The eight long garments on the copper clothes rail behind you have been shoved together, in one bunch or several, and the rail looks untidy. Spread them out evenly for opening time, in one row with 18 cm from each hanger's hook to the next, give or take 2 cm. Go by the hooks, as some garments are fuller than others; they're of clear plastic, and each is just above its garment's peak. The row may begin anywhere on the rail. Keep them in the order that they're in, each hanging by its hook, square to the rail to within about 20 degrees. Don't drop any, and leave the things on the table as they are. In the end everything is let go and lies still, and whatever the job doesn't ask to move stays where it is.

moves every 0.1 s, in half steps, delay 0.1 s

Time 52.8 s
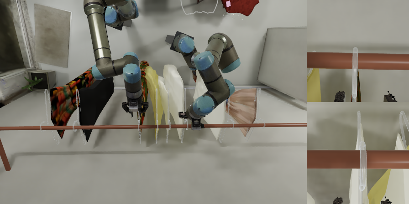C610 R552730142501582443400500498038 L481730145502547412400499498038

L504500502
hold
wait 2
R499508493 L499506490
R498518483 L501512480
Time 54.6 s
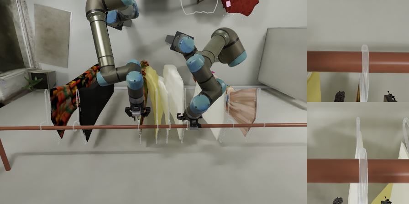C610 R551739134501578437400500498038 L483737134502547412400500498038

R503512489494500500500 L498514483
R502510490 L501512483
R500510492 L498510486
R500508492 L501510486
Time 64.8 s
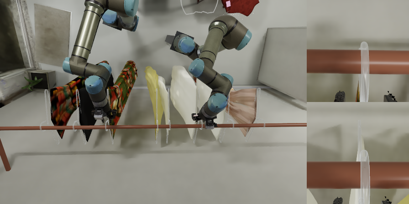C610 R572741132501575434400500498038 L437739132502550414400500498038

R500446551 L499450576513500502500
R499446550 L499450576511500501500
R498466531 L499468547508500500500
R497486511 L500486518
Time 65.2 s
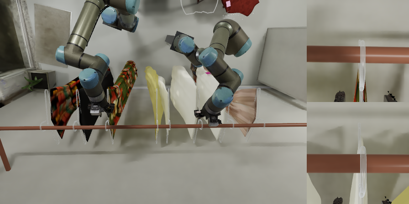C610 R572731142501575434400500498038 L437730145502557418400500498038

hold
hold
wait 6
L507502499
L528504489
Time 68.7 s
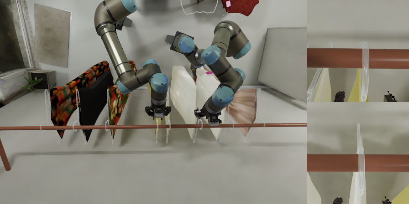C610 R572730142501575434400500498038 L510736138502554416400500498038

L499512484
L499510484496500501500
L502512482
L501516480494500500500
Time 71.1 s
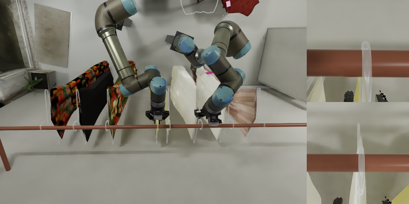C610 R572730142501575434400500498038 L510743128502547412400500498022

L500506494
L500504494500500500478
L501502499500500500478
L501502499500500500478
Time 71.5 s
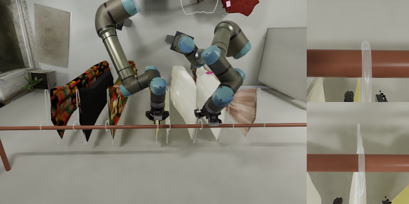C610 R572730142501575434400500498038 L510743127502547412400500498015

L501504499501500501492
L500504497501500501493
L500504497501500501493
hold
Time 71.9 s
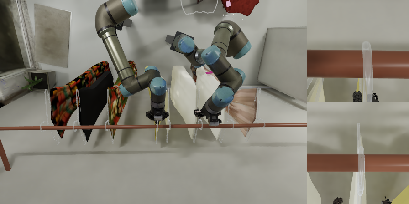C610 R572730142501575434400500498038 L510743127502547412400500498007

hold
hold
hold
L496496498
L489492499
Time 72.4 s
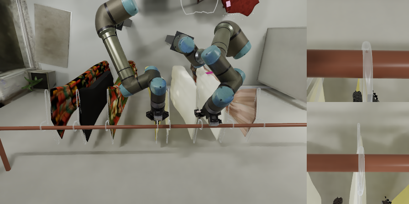C610 R572730142501575434400500498038 L510743127502547412400500498007

L477492499
L470494500
L466496501
L466494501
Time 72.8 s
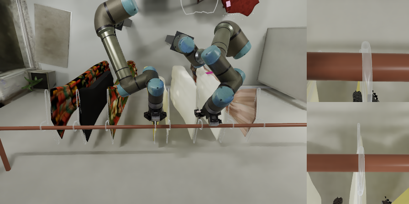C610 R572730142501575434400500498038 L506743126502548412400500498007

L466494501
L472494501
L472496501
L470496503
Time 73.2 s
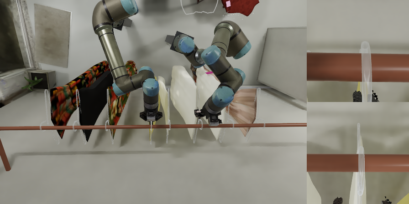C610 R572730142501575434400500498038 L501743126502548412400500498007

L466496501
L467494502
L469494501
L472496501
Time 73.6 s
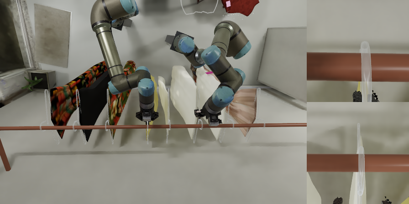C610 R572730142501575434400500498038 L495743126502548412400500498007

L483496502
L484494503
L483494502
L480494502
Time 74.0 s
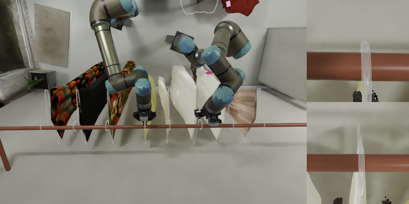C610 R572730142501575434400500498038 L491743126502548412400500498007

L483496502
L484494503
L483494502
L486494502
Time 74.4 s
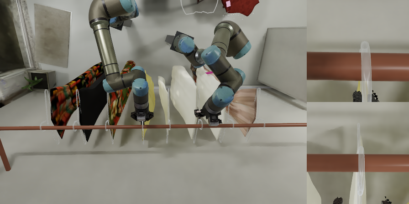C610 R572730142501575434400500498038 L488743126502548412400500498007

L489496502
L491496502
L490494501
L490494501
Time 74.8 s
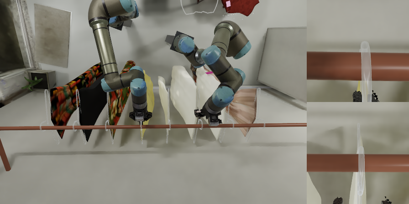C610 R572730142501575434400500498038 L486743126502548412400500498007

L491494502
L493496504
L493496504
L494496503
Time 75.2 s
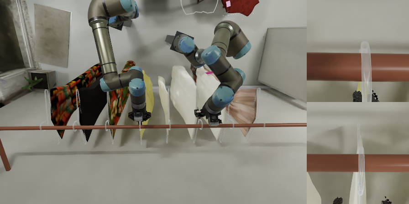C610 R572730142501575434400500498038 L485743126502548412400500498007

L494494503
L496494501
L494496503
L496498501
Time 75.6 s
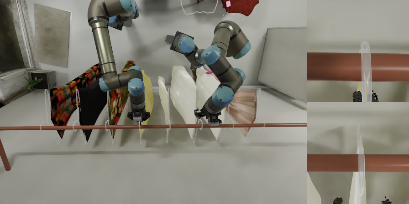C610 R572730142501575434400500498038 L484743126502548412400500498007

L494498503
L494498503
L494500503
L496500501
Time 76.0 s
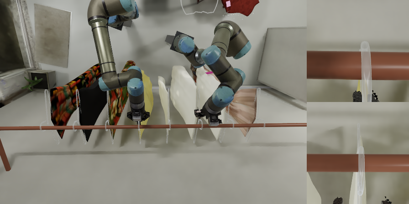C610 R572730142501575434400500498038 L483743126502548412400500498007

L494500500
L494500500
L496500501
hold
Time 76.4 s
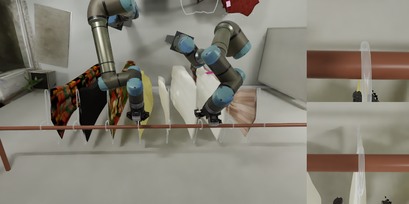C610 R572730142501575434400500498038 L483743126502547412400500498007

hold
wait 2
L499500501500500500531
L499502501500500500531
L499498501500500500531
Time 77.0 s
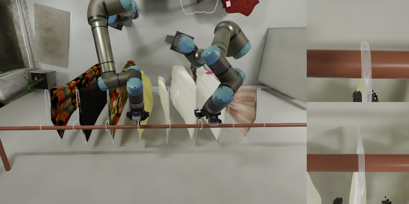C610 R572730142501575434400500498038 L482743126502547412400500498012

L501494504499500499521
L499470538499500499509
L499450571
L499436595
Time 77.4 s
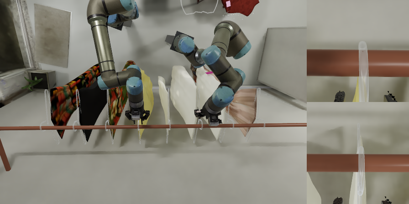C610 R572730142501575434400500498038 L482741130502547412400500498038

L501434594
L500458559
L501480526
hold
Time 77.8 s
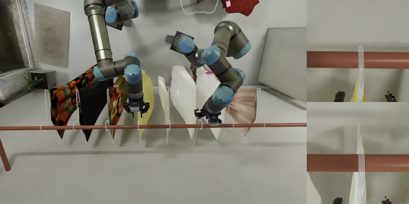C610 R572730142501575434400500498038 L482731144502547412400500498038

hold
hold
hold
hold
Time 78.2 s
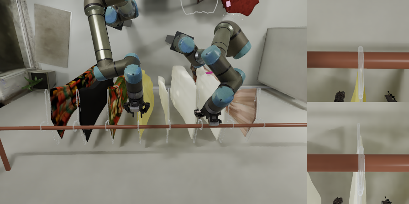C610 R572730142501575434400500498038 L482731144502547412400500498038

hold
hold
hold
hold
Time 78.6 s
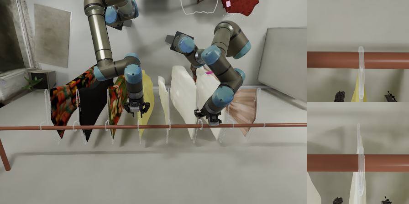C610 R572730142501575434400500498038 L482731144502547412400500498038

hold
hold
hold
hold
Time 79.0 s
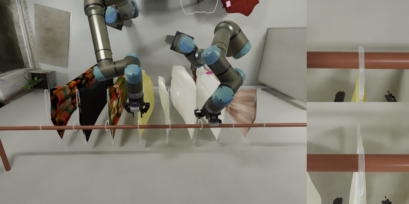C610 R572730142501575434400500498038 L482731144502547412400500498038

done
